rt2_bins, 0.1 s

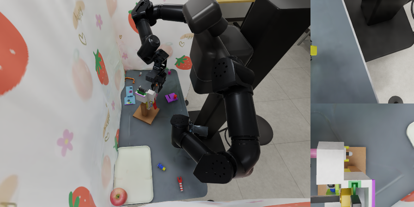R 258 -8 249, 15 21 -97, 84 -55 1, 23. L 104 247 77, -23 -5 -97, 33 94 -13, 12. Camera 323 575 956, -5 -56 -83, -100 10 0

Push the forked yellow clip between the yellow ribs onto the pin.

0 128 128 128 128 128 128 202 134 123 134 125 140 136 255
